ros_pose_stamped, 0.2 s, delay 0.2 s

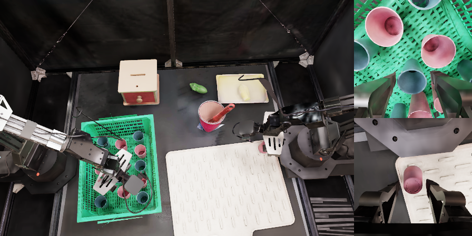R 26 -320 52, 1 0 -100, -99 12 -1, 45. L -68 206 49, 0 0 -100, -82 58 0, 48. Camera -305 1 968, 45 0 -90, -5 -100 -2
right_pose: {position: {x: 0.0262, y: -0.3201, z: 0.0523}, orientation: {x: -0.663, y: 0.748, z: -0.003, w: 0.001}}
right_gripper: {position: 0.0448}
left_pose: {position: {x: -0.0684, y: 0.2055, z: 0.0489}, orientation: {x: -0.459, y: 0.889, z: -0.002, w: 0.001}}
left_gripper: {position: 0.0482}

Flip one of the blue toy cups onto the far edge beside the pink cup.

right_pose: {position: {x: 0.0264, y: -0.3085, z: 0.0950}, orientation: {x: -0.649, y: 0.738, z: 0.119, w: 0.139}}
right_gripper: {position: 0.0528}
left_pose: {position: {x: -0.0681, y: 0.2053, z: 0.0549}, orientation: {x: -0.458, y: 0.889, z: -0.010, w: -0.007}}
left_gripper: {position: 0.0306}
